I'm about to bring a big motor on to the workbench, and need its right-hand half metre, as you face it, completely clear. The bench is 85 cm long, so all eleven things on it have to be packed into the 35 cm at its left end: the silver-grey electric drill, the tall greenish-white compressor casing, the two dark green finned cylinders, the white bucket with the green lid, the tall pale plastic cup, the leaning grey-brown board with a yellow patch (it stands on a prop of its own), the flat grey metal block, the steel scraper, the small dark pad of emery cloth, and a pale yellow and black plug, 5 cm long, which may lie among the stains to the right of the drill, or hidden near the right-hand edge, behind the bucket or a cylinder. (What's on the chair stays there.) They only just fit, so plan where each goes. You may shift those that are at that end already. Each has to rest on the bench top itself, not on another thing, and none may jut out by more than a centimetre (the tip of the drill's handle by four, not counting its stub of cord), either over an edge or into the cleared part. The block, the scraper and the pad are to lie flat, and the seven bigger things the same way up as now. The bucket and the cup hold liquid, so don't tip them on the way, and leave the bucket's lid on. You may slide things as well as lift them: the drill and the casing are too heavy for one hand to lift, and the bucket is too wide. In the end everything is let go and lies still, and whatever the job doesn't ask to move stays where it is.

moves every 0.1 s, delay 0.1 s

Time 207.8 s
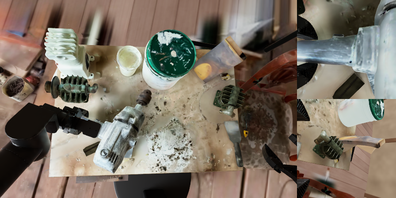C578 R626658246475559577596503529106e621616116 L451710261511599497465501406048e419598196

L487498504501498503490
L487498504501498502490
L487498504501498502490
L487498504501498503490
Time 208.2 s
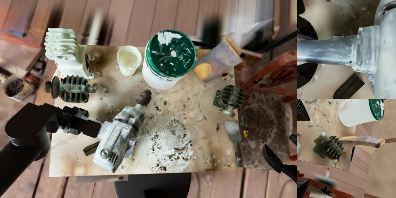C578 R626658246475559577596503529106e621616116 L451710261511599497465501406048e419598196

L487498504501498503490
L487498504501498503490
L487498504501498503490
L487498504501498503490
L482498505501497502490
L476497505501497502490
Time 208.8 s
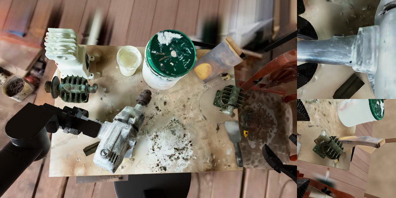C578 R626658246475559577596503529106e621616116 L451710261511599497465501406048e419598196

L470497505501496503490
L468497505500496504490
L470498505500497503490
L471498505501497503490
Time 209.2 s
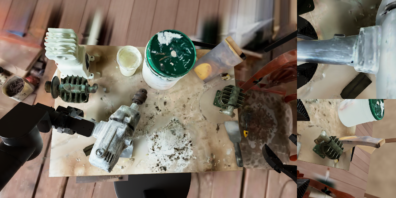C578 R626658246475559577596503529106e621616116 L445709261511599496467500406048e419597195

L471498505501496503490
L469498504501496503490
L468498503501496503490
L468498503501496504490
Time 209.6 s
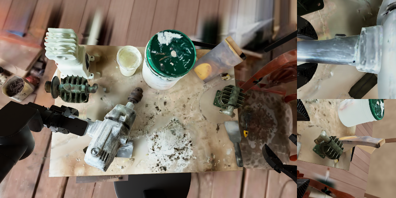C578 R626658246475559577596503529106e621616116 L440710262512599497468501405048e419596195

L469497501500495503490
L470498500500495503490
L469497499500495503490
L470497498500494503490
